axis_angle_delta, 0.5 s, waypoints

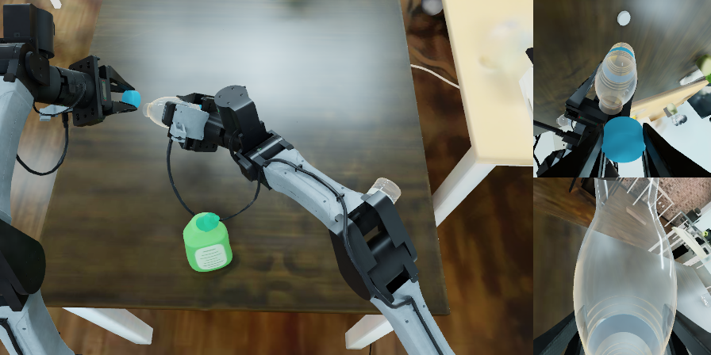R 516 184 141, 51 81 -31, 75 -23 62, 61. L 474 253 242, 39 -53 -75, 92 15 37, 31. Camera 2 1 883, 45 1 -89, 3 -100 1

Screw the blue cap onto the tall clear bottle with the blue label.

right position: 0.2 0.2 0.6; rotation: 0.00 -0.79 0.61 1.5; gripper: 5.1
left position: -1.2 -0.6 -1.8; rotation: 0.66 -0.36 0.66 5.7; gripper: 2.1
